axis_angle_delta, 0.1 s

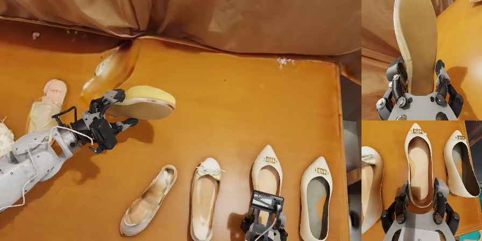R 417 -141 60, 73 11 -67, 26 -96 12, 60. L 452 288 160, 90 -43 -5, -31 -57 -76, 74. Camera 225 -7 911, 32 20 -92, 52 -85 0

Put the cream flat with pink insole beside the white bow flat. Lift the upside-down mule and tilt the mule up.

right position: 0.1 -0.2 -1.2; rotation: -0.17 -0.57 -0.80 0.5; gripper: 2.0
left position: -1.0 -1.6 1.1; rotation: 0.17 -0.88 -0.45 5.8; gripper: 3.3
